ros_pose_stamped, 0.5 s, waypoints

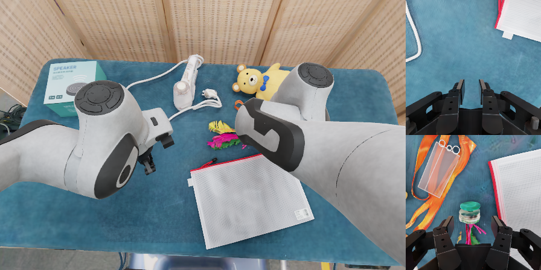R 565 -187 72, 2 5 -100, -99 -10 -3, 56. L 438 161 142, -1 1 -100, -85 -53 0, 22. Camera 280 -4 754, 36 2 -93, 6 -100 0
right_pose: {position: {x: 0.5652, y: -0.1872, z: 0.0719}, orientation: {x: -0.741, y: 0.671, z: 0.009, w: 0.026}}
right_gripper: {position: 0.0558}
left_pose: {position: {x: 0.4375, y: 0.1606, z: 0.1423}, orientation: {x: -0.874, y: 0.486, z: 0.009, w: 0.003}}
left_gripper: {position: 0.0223}

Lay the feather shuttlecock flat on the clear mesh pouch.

right_pose: {position: {x: 0.5826, y: -0.1877, z: 0.0682}, orientation: {x: -0.736, y: 0.677, z: -0.001, w: -0.001}}
left_pose: {position: {x: 0.4076, y: 0.2879, z: 0.1700}, orientation: {x: -0.878, y: 0.480, z: 0.001, w: -0.001}}
